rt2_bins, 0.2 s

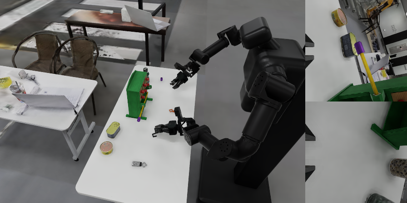R 465 -279 51, 60 27 -75, 43 -90 2, 39. L 489 188 73, 96 10 -27, 2 -96 -29, 14. Camera 330 950 1042, 17 -70 -69, -97 -24 0

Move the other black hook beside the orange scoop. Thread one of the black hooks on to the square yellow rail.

0 126 111 126 122 142 130 162 122 125 121 113 127 152 225
